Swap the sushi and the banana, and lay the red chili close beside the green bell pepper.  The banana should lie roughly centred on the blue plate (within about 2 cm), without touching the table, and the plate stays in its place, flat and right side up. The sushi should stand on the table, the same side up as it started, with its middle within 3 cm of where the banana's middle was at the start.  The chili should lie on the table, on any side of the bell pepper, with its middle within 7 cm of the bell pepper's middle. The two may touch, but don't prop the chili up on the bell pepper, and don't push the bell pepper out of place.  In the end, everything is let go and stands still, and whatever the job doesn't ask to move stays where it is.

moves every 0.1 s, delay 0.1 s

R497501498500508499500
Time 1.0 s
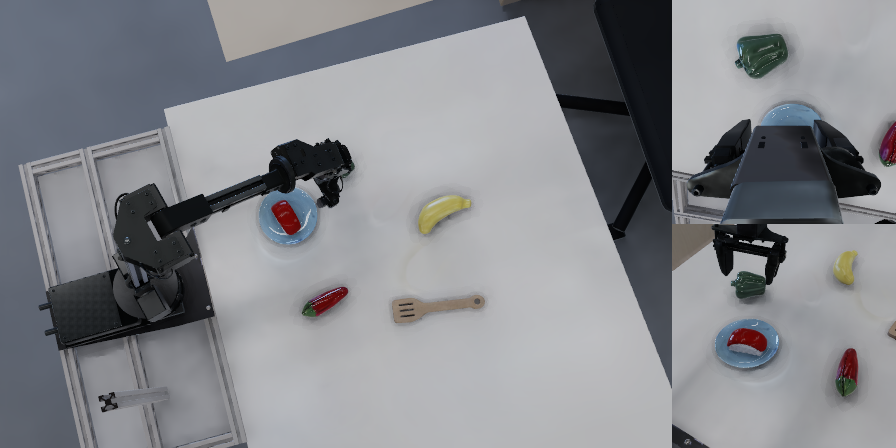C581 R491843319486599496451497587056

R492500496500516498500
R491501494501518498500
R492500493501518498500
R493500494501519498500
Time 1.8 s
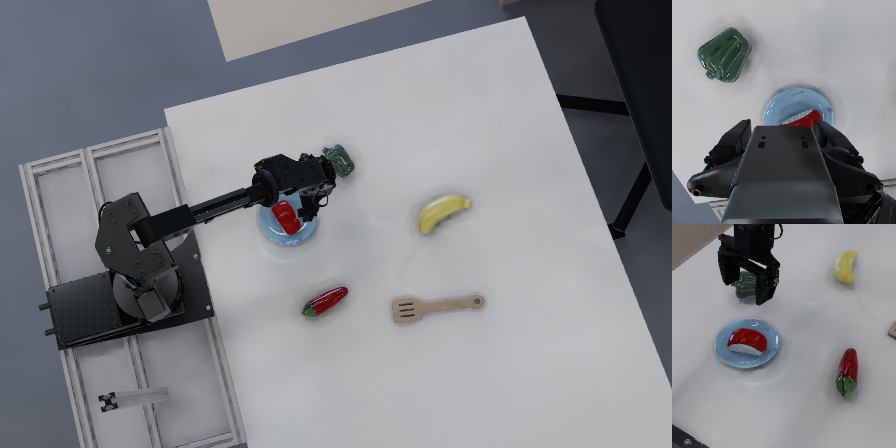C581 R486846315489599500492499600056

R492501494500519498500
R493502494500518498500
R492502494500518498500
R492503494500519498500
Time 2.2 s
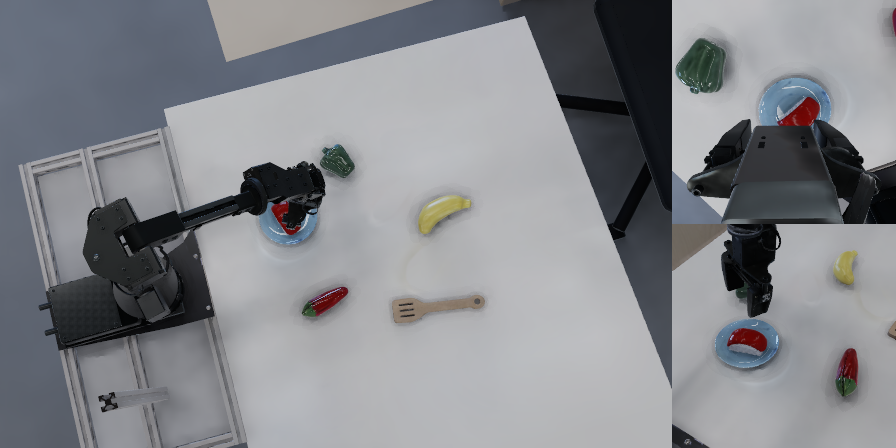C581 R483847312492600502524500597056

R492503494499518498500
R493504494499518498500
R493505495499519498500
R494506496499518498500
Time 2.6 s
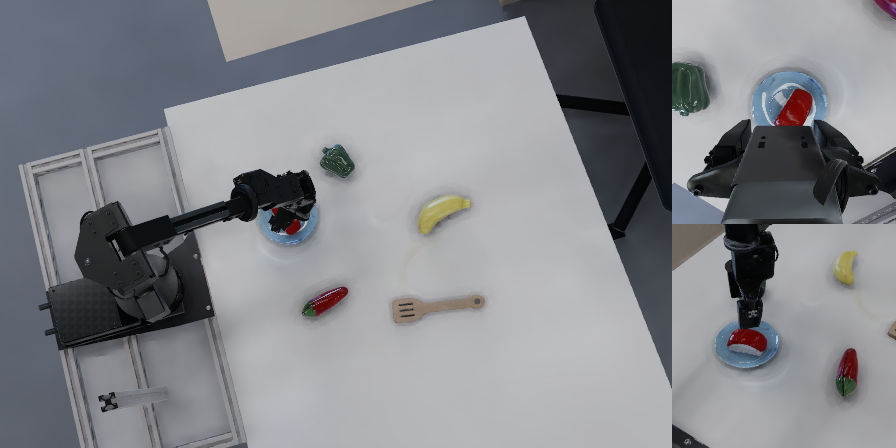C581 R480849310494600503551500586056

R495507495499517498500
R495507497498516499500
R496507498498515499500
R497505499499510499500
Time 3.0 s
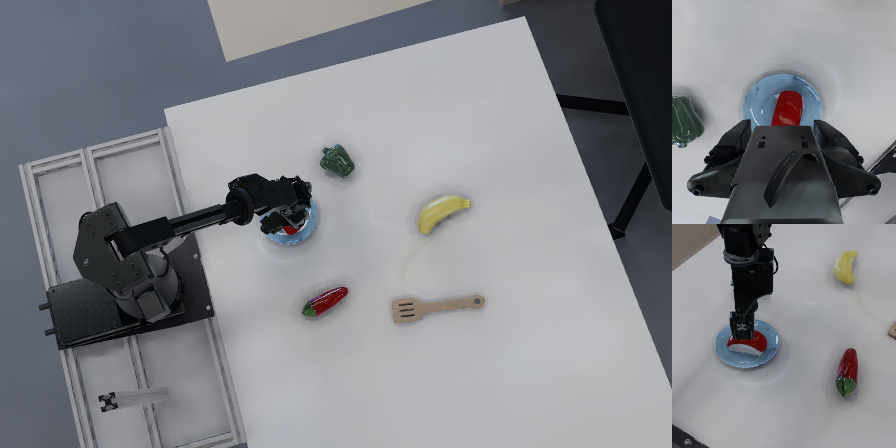C581 R479851308497600503572500569056

R497505498499510499500
R497507499499513499500
R497507499499511500500
R497504500499505500500
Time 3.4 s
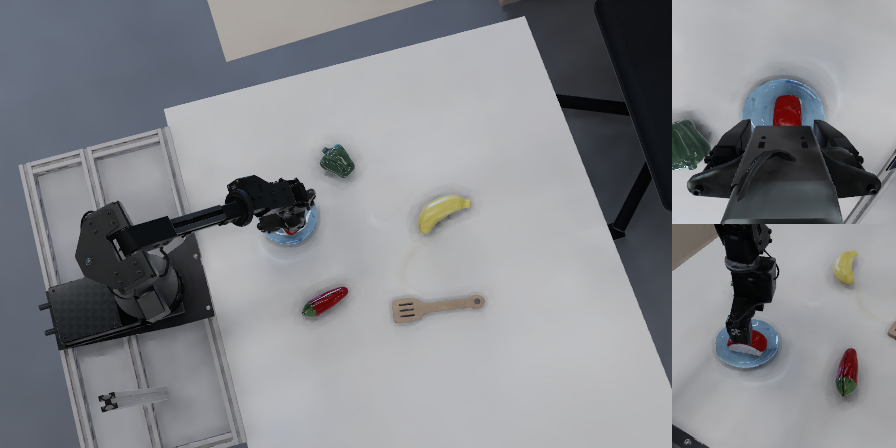C581 R479853308499600503584499555056

R497502500
R497501500
R497500501
R497500500
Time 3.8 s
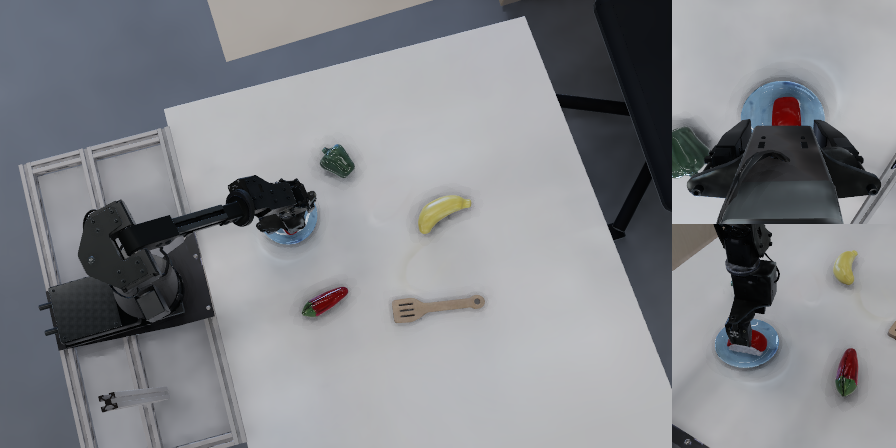C581 R479854308499600502586500552056

R497500500
hold
hold
hold
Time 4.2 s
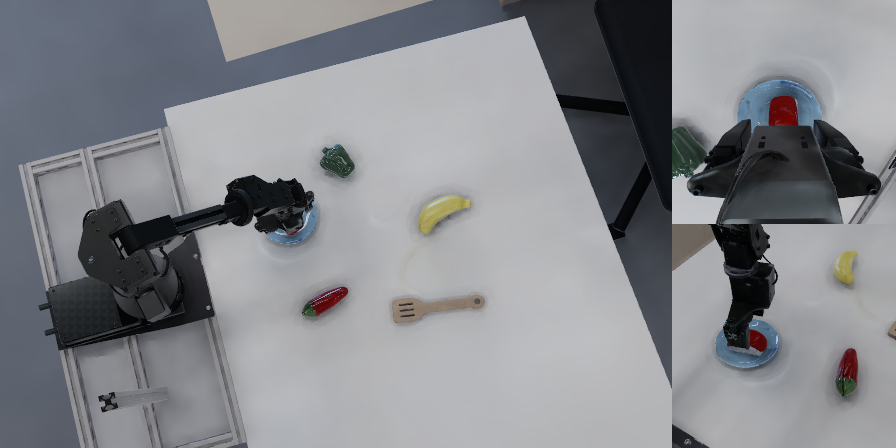C581 R478854308499600502585500552056

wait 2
R500506502
R499511503
R498515503
R497517502
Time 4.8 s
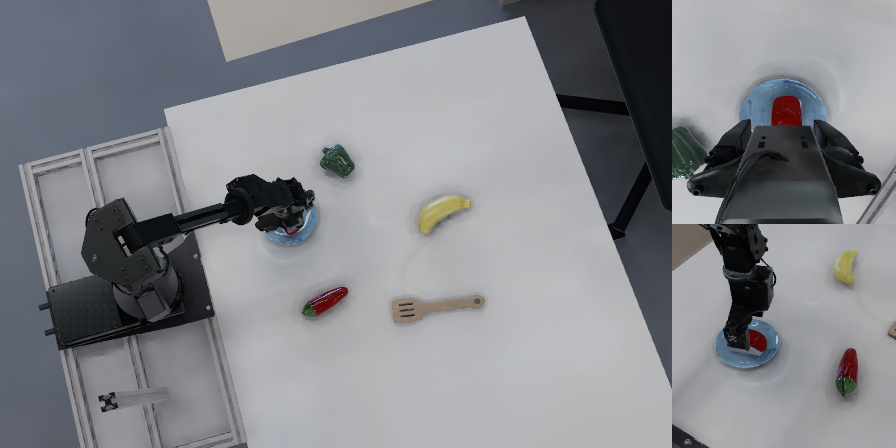C581 R479856309501600502585498553056

R498514501
R498510500
R499505500
R499503500
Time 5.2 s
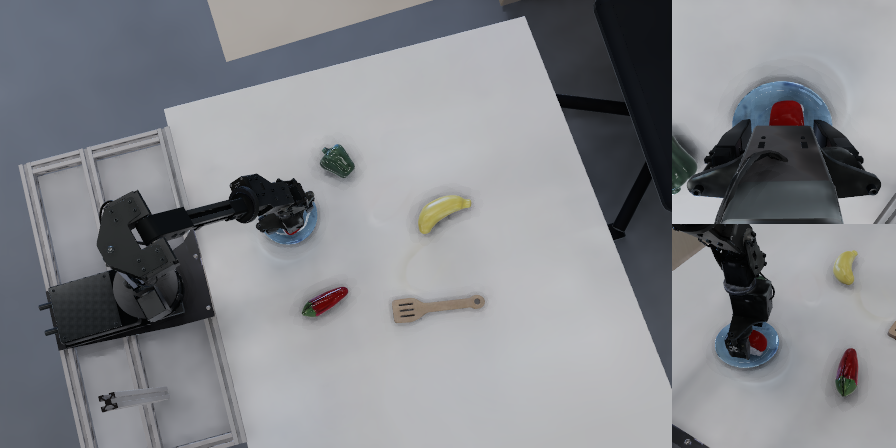C581 R478861309501600501585499553056

R499502500500500501460
R500501500500500501460
R500501500500500501460
R499501500500500501472
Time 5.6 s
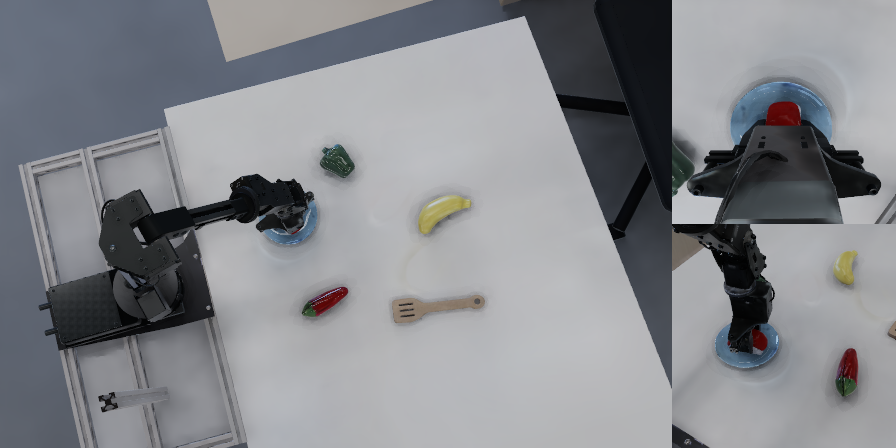C581 R478862309500600501585500553029

R499491500500501500473
R499482500500501500473
R505474500
R511468502
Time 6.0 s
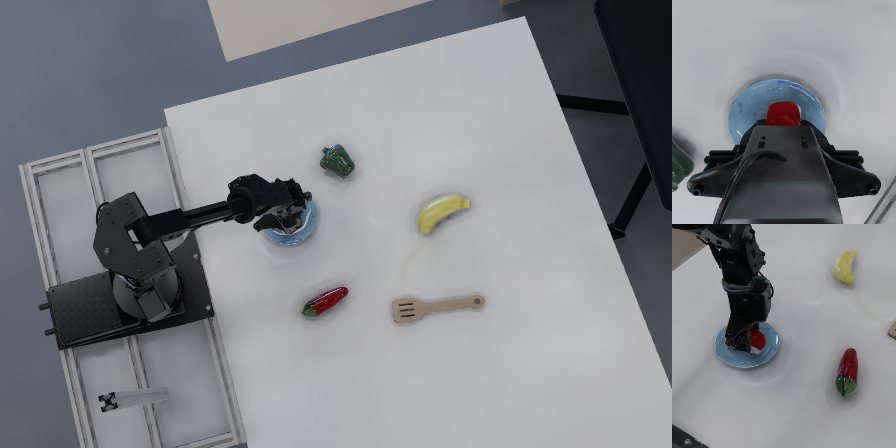C581 R477859309498600500585501552029

R510478501
R505491499
R501497498
R500498498
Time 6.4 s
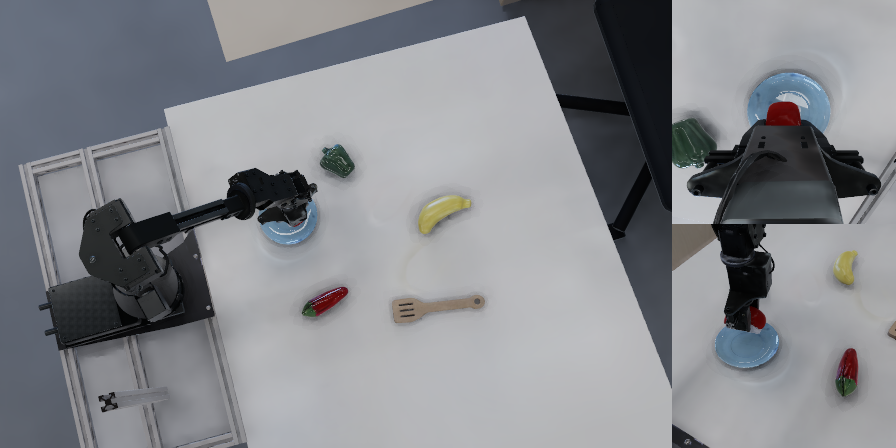C581 R479852310499600502585500553029

R500498498
R501498499
R502498499
hold
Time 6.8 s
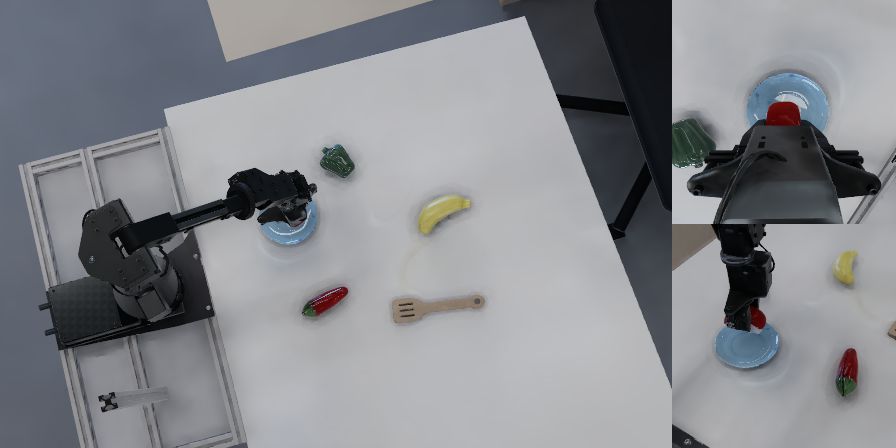C581 R479852310499600501585500553029

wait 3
R512498501500492500490
R524496501500485500490
R532497501500483500490
R531502500499483501490
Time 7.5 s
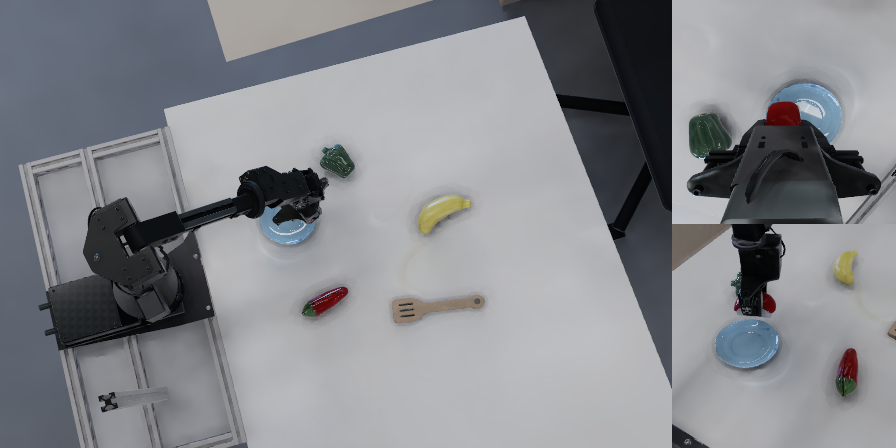C581 R486849311501600502575498566029

R533503500499483501490
R533503500500482501490
R533504500500482501490
R532504500500483501490
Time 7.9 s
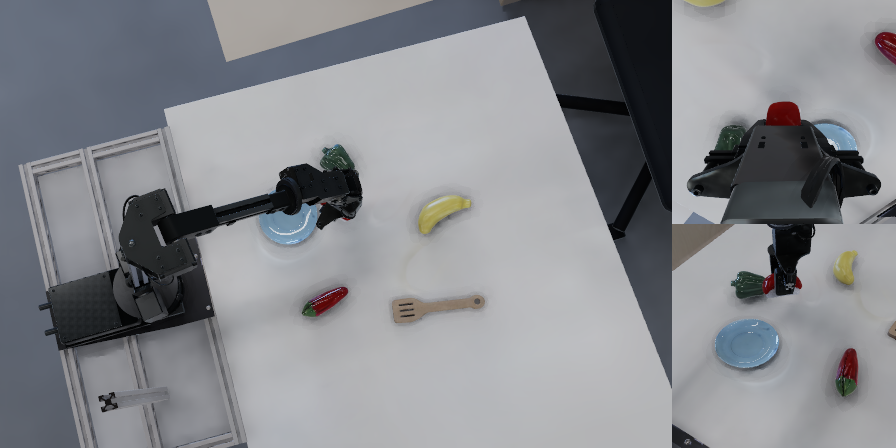C581 R501849311501600501553498585029

R532506501499483501490
R532507500499483501490
R528514500500483502490
R522519500500485502490
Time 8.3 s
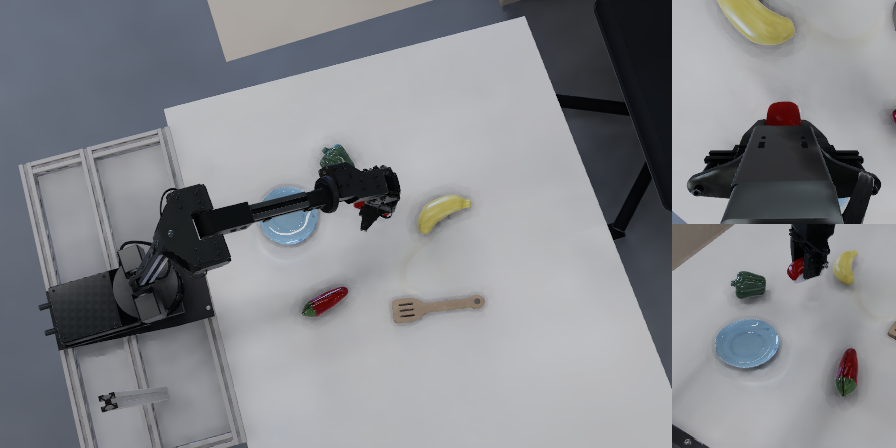C581 R514850311501600500528499596029

R513517500500490502490
R504516500500494501490
R501516500500495500490
R500516500500496501490
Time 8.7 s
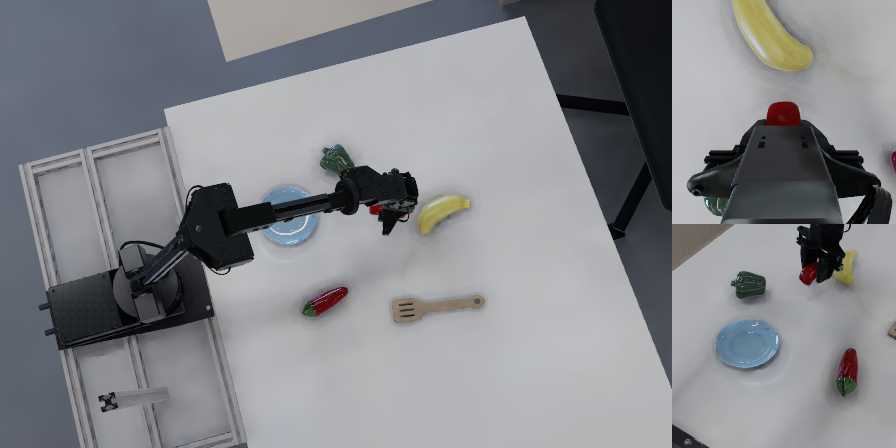C581 R519855311500600499514501599029

R501514501500497500490
R500513501
R500511501
R500511501
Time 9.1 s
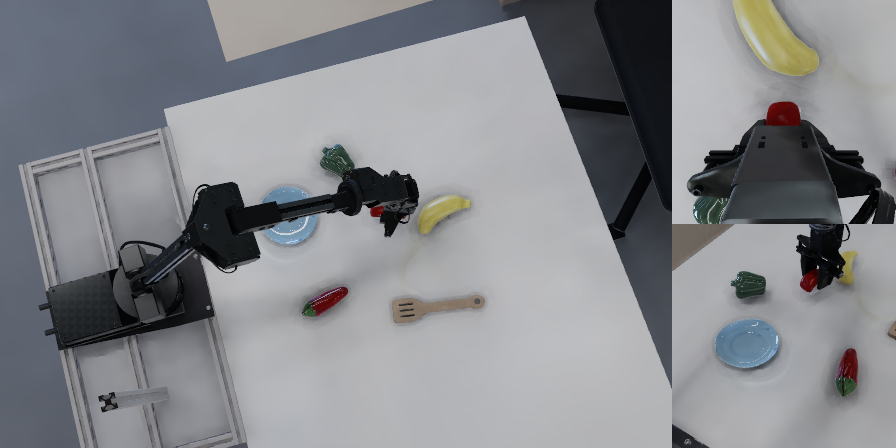C581 R520859311499600499510502599029

R499512501
R499510501
R499507502501500500529
R500506501501500500529
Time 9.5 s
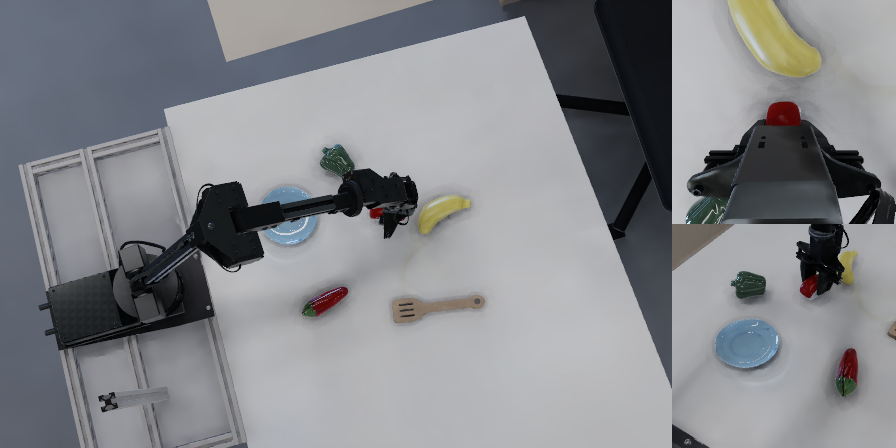C581 R519861311499600498510502599031

R500505501501500500523
R500504501501500500506
R500504501
R499505501
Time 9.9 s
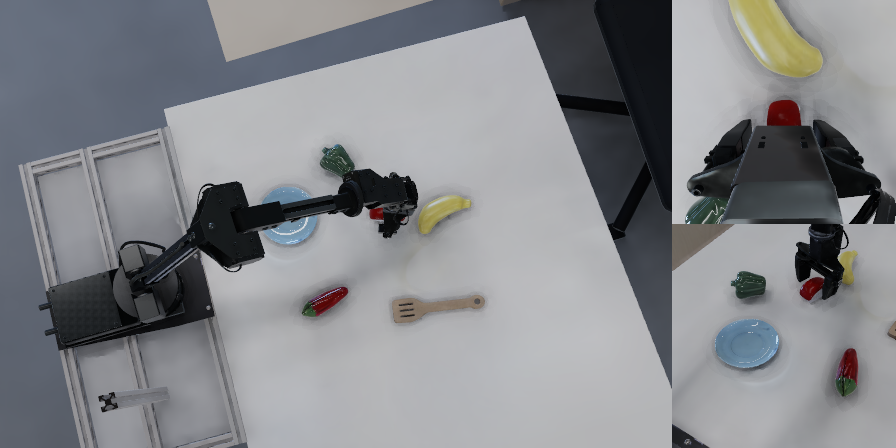C581 R519861311499600499510502600055

R500503500
R499502500
hold
hold
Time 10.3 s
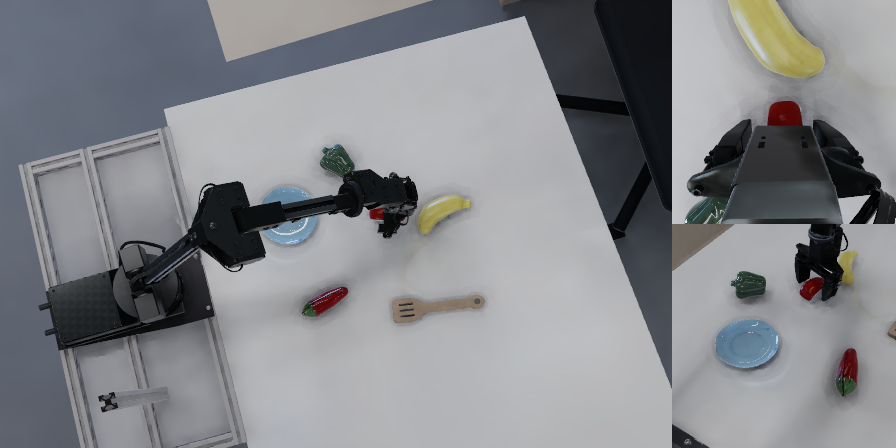C581 R519862311499600499510501600055

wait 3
R500488500
R501475500
R504473500500493500500
R509473501500485499500
R517480500500483499500
R523487499500484500500
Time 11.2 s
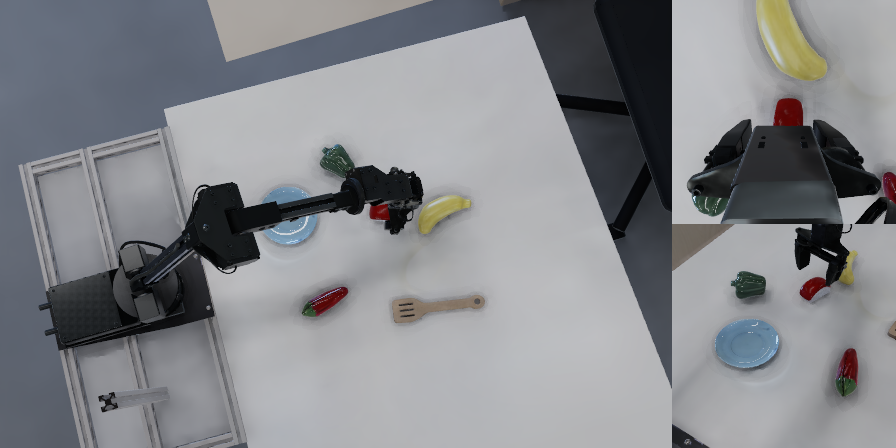C581 R522854312499600500495500600055

R526492499499484500500
R523499499499485501500
R513501498499491501500
R511501498499492501500
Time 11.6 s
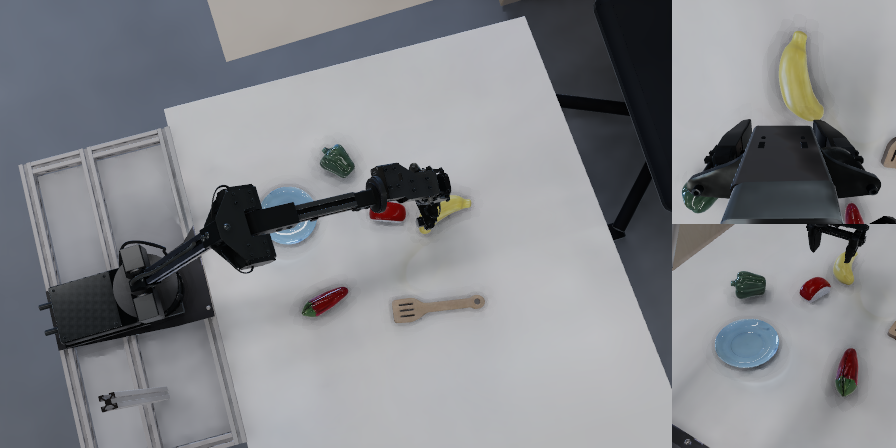C581 R532851313501600501473500596055

R512500498499490502500
R512500499499492501500
R509501498499494501500
R507502498498494501500
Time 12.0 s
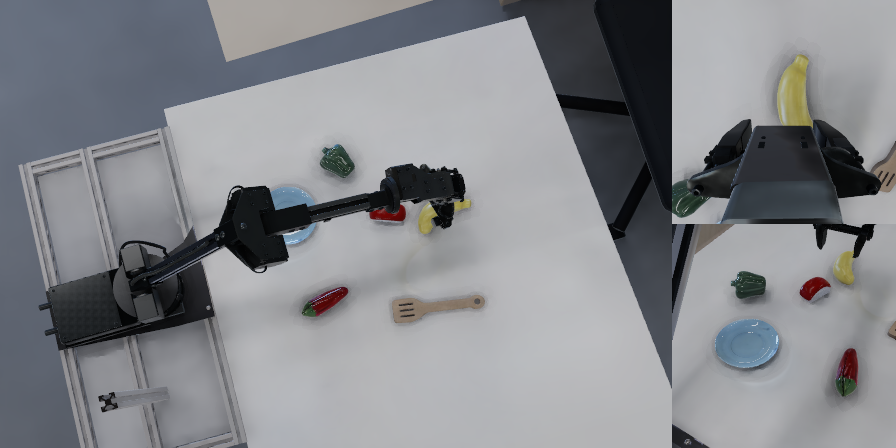C581 R536851313501600501463500593055

R505502498499494501500
R504503498499495501500
R504504498499495502500
R505503499499495502500
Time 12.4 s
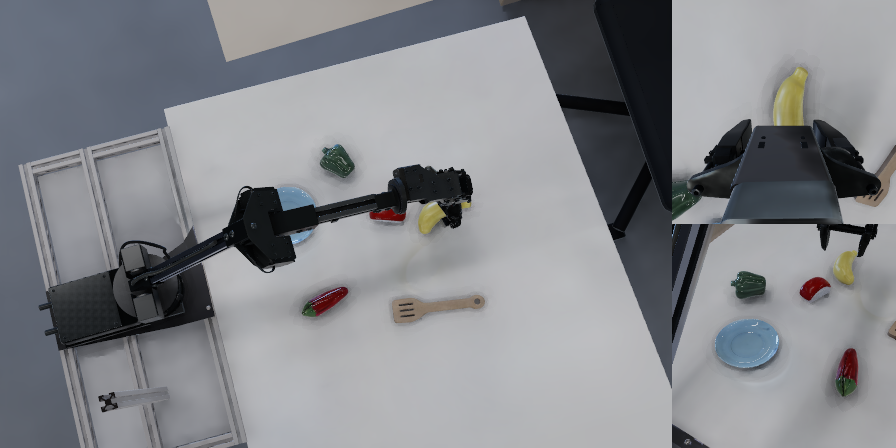C581 R539853313502600501454500589055

R502502499499497501500
R499501498
R499499498
R500498498
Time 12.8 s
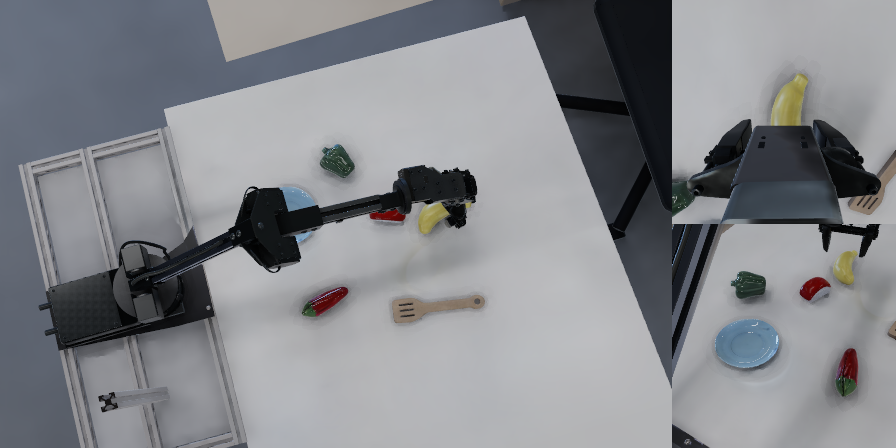C581 R541854313501600500451500587055

R499498498
R499499498
hold
hold
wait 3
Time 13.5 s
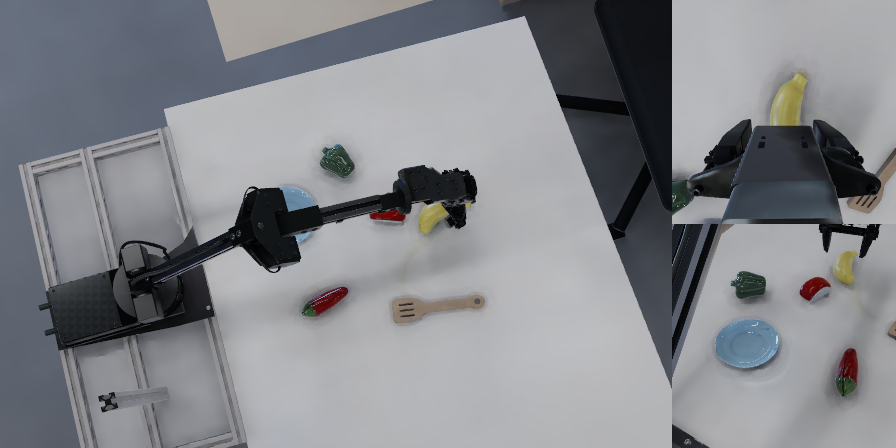C581 R540854313501600500451500587055

R499507499
R499514498
R500520499
R501523499
R501520499
R501514501
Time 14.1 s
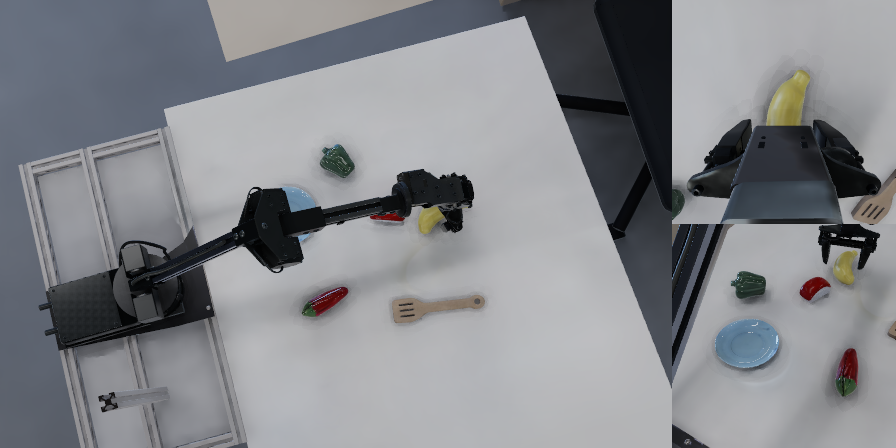C581 R540859312499600499450501587055

R502508501
R502505501
R502503501500501499460
R502502501501501499460
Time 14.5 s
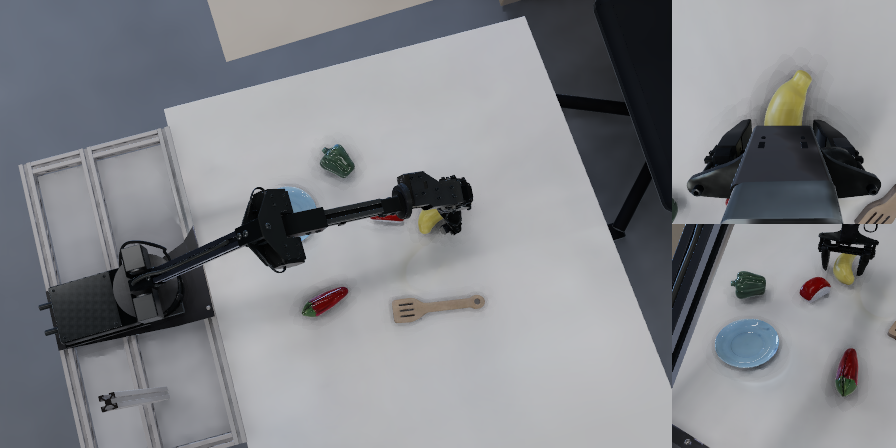C581 R539862312499600499450501587049

R502502501501501499460
R502502500500501499468
R502491501501500499469
R501481501501500499469
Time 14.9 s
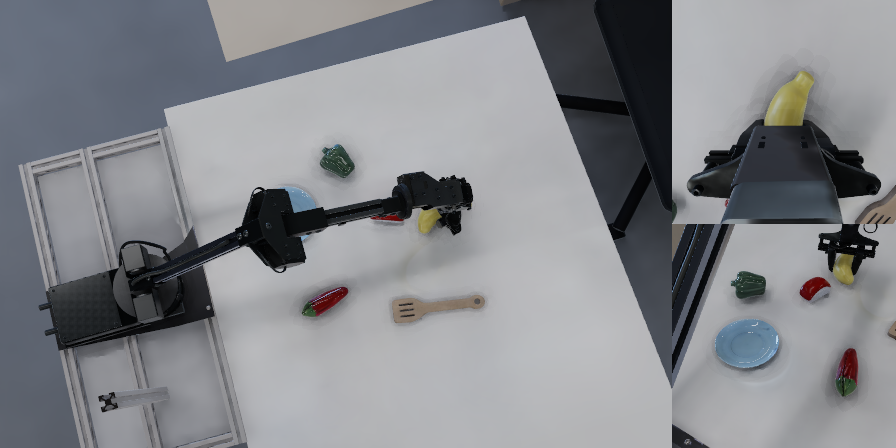C581 R540863312499600499450501587033

R495469500
R490461499
R493471501
R497488501
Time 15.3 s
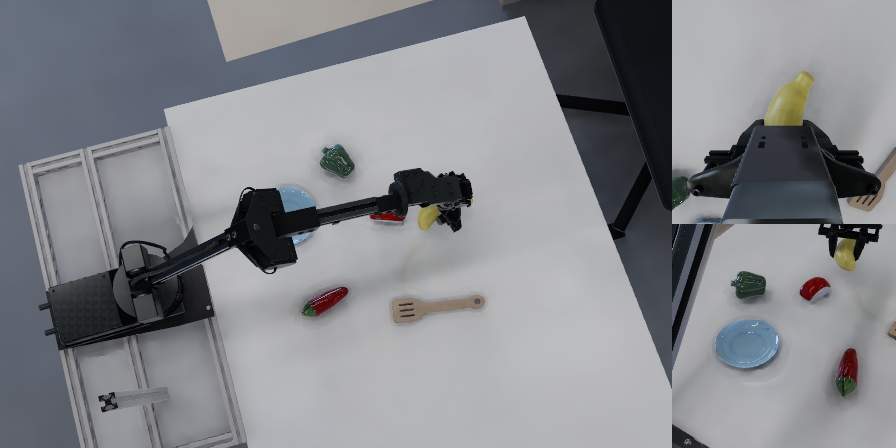C581 R539855312500600499450501587032

R497497500
R496499500
R497499500
R497498501
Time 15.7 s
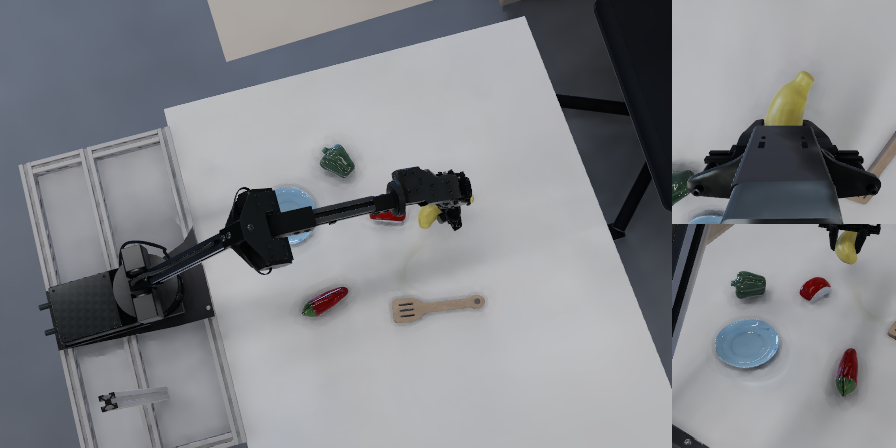C581 R539851312502600500450501587032

R498499501
hold
hold
hold
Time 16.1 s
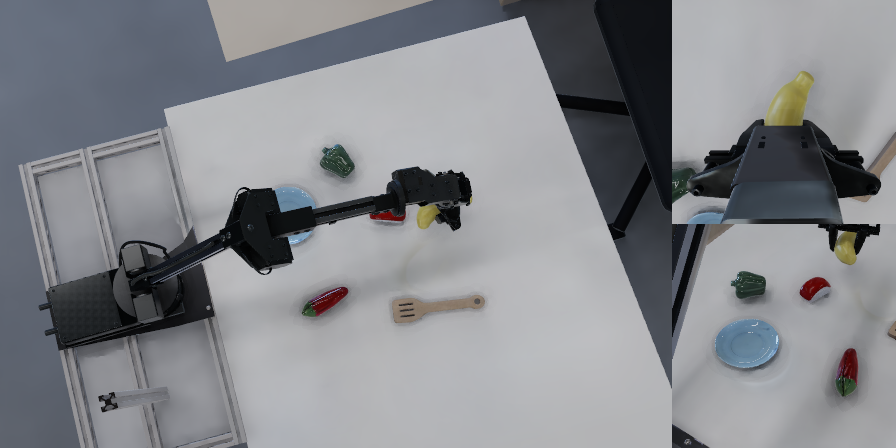C581 R538851312501600500450501587032

R486500500
R473500499
R468498499
R467494499
R466495502
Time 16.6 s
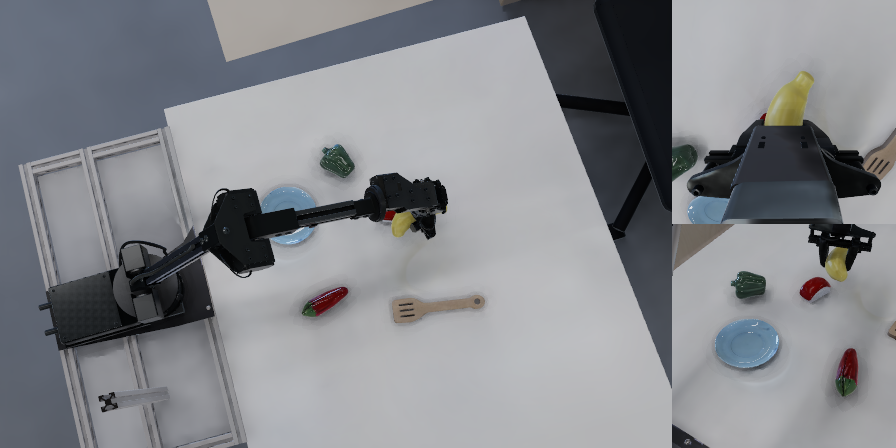C581 R527853308497600498452501588032

R465496504
R465498504
R465497504
R479497504
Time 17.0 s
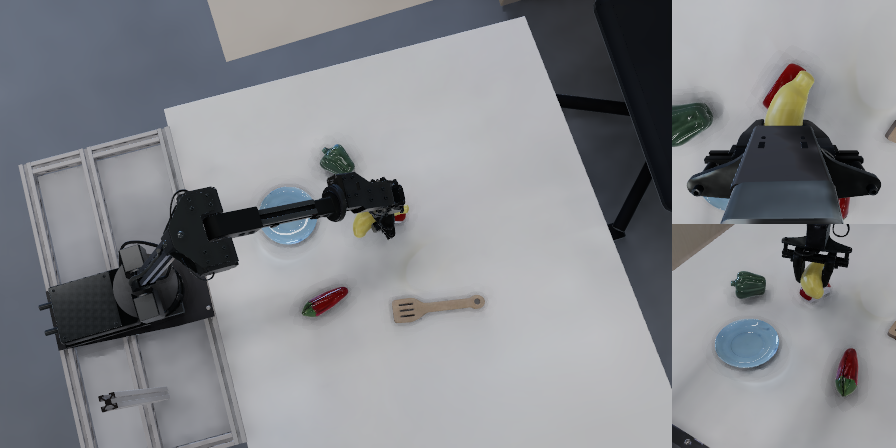C581 R512852308497600497452501587032

R479497503
R472498502
R464499503
R478498504
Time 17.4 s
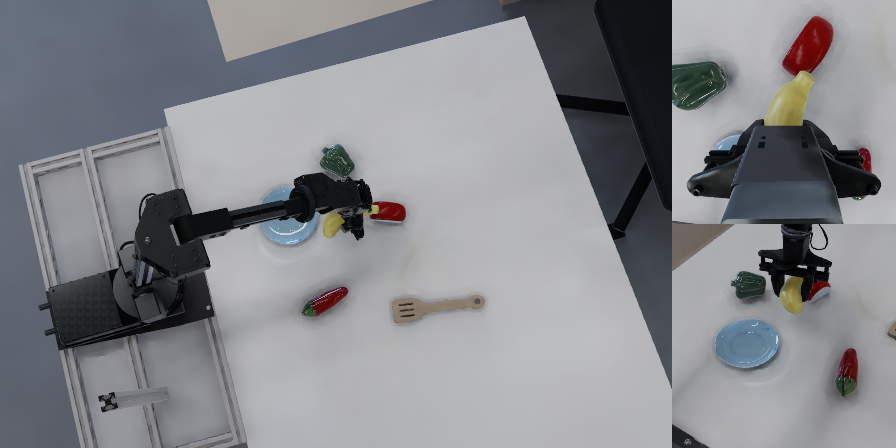C581 R500852308497600497452501588032

R479498503
R472500503
R470500503
R475505504
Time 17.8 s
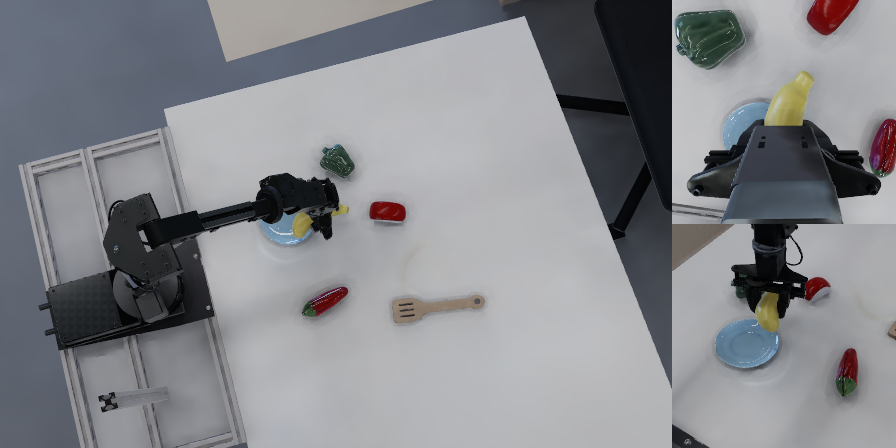C581 R489852308497600497452501588032

R479509503
R483509502
R490510503
R496511503
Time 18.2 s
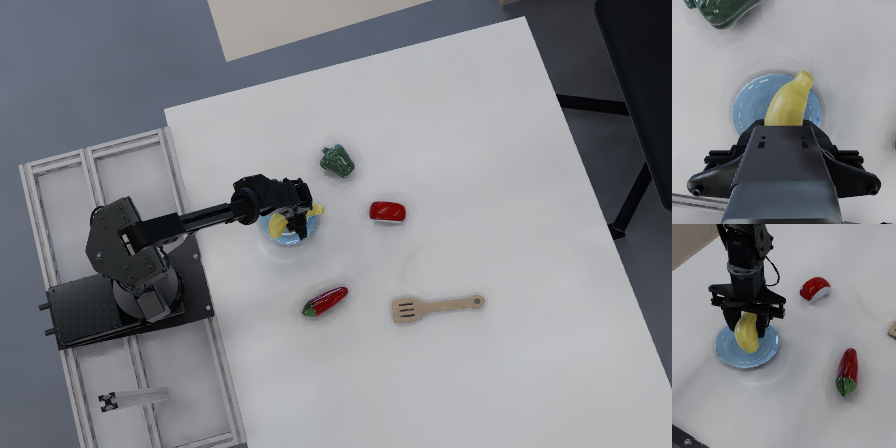C581 R481855309497600497451501587032

R497510503
R497509502
R499509502
R501508502
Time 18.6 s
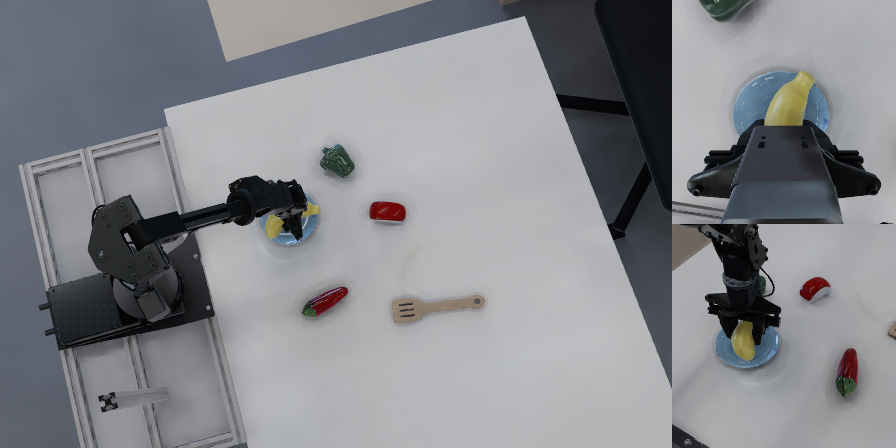C581 R479859309499600498451501587032

R501508502
R500509502
R500507502
R501504502500500499525
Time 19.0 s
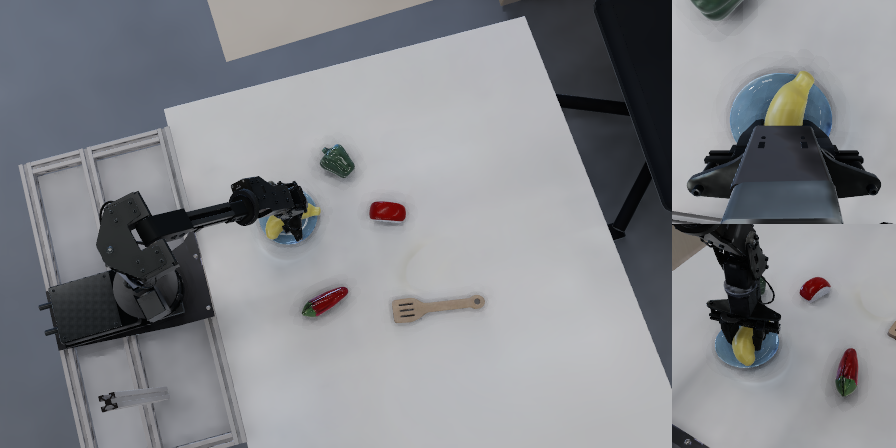C581 R479861309499600499452501588032

R501502502500500499525
R501501502501499499520
R501501502
R501501502
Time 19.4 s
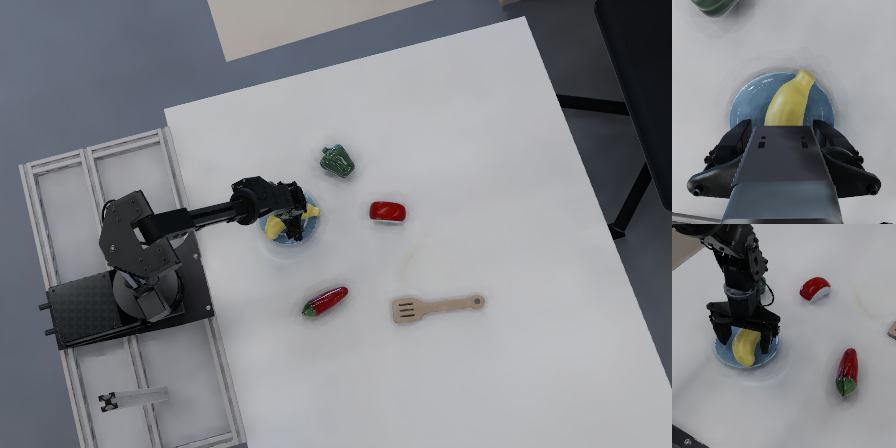C581 R479862309499600498452501588055

hold
hold
hold
hold
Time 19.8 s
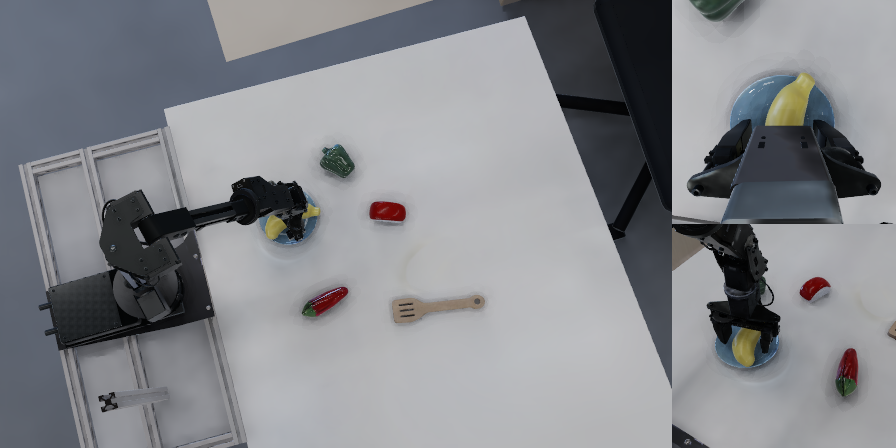C581 R479862309500600499452501588055

R500488500
R500475500
R512470501500506500500
R525469502500513499500
R534481500500515499500
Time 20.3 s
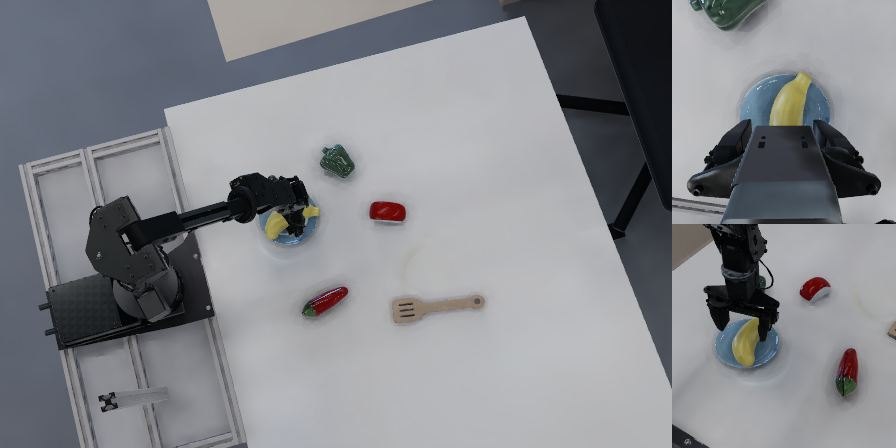C581 R481855311498600500456500590055

R537492498500515499500
R531498496499513501500
R530501496498512502500
R534500496499514501500
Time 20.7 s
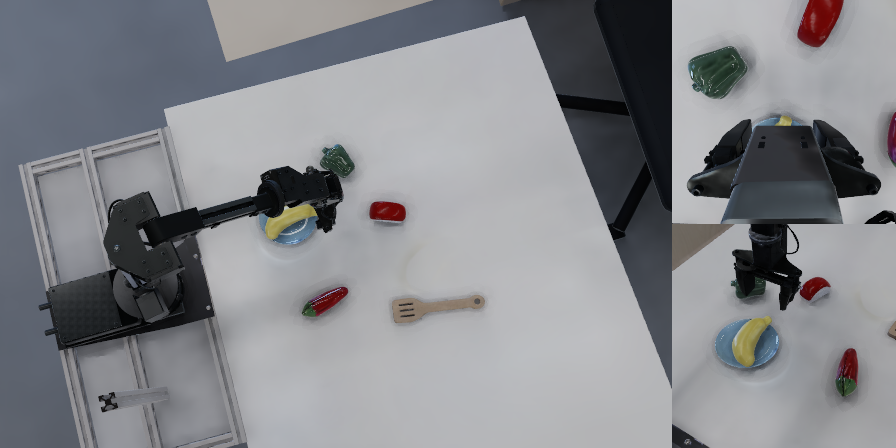C581 R494851312501600501473499596055

R531500496499512501500
R530500495499512502500
R530500496499512501500
R525501495499511501500
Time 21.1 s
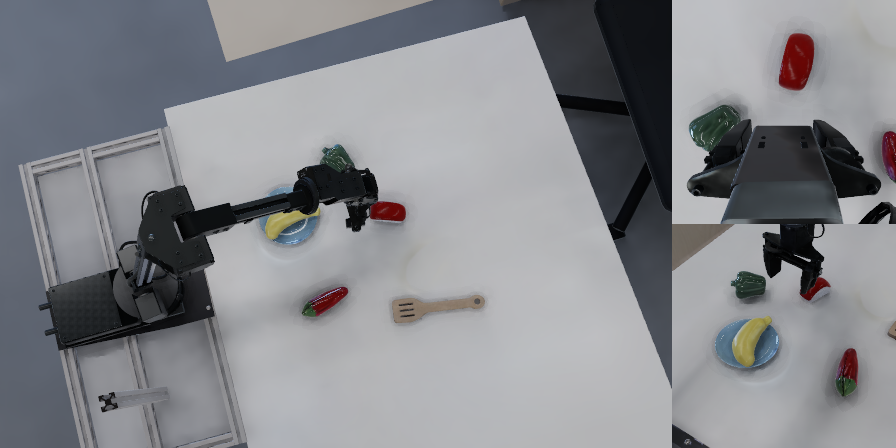C581 R505851312501600501487499599055

R520502495499509501500
R517502495499507501500
R514502495499506501500
R512501495499506502500
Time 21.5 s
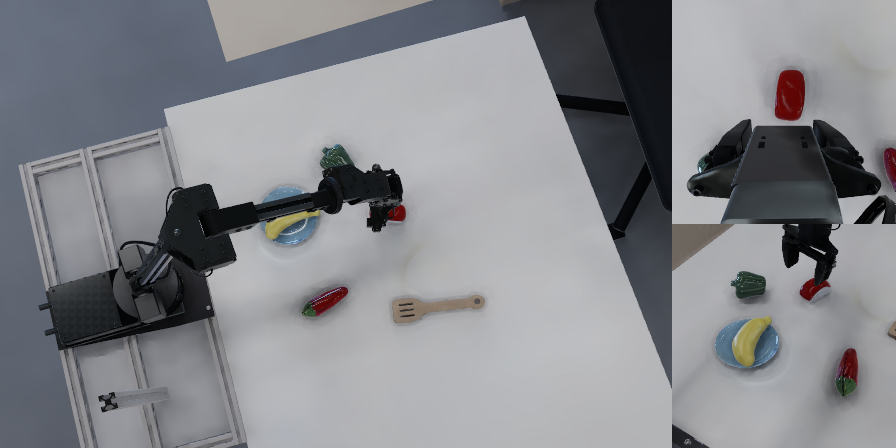C581 R515852312501600502500498600055

R507500495498504501500
R506501495499503501500
R506502496499504501500
R506504496499504501500
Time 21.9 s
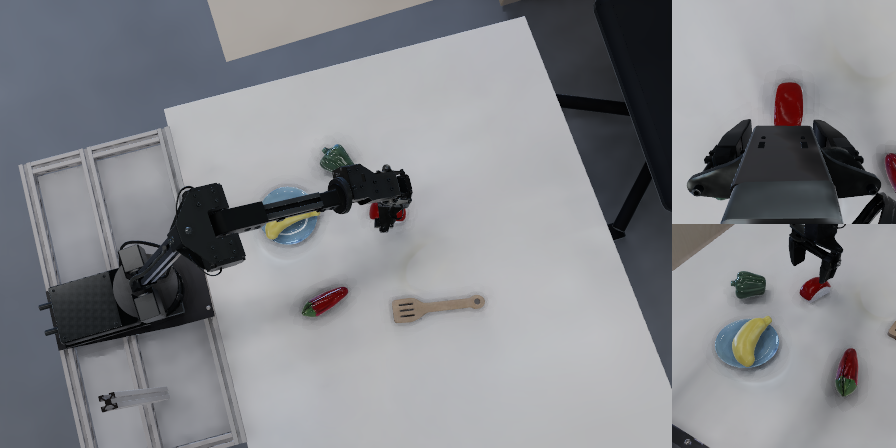C581 R518852312501600501505499600055

R505504496499504501500
R506504495499504501500
R504502495
R502499496
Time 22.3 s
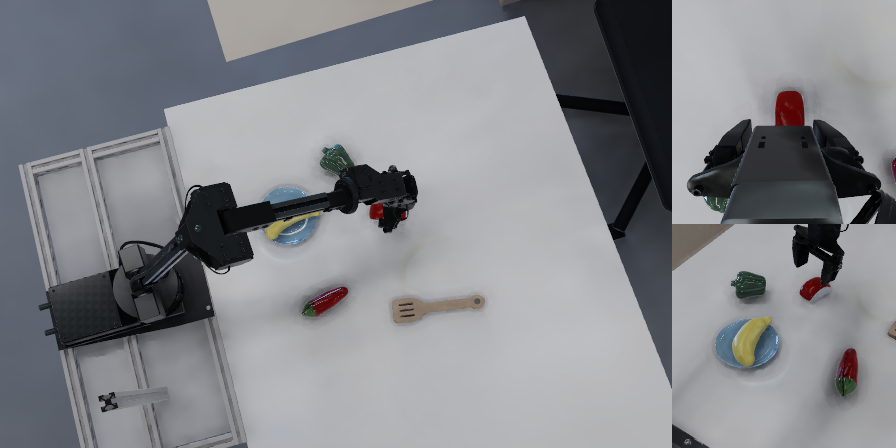C581 R519854312500600501508499600055

R502498496
R501498495
R502498496
R501499496
R501499497
R500500497
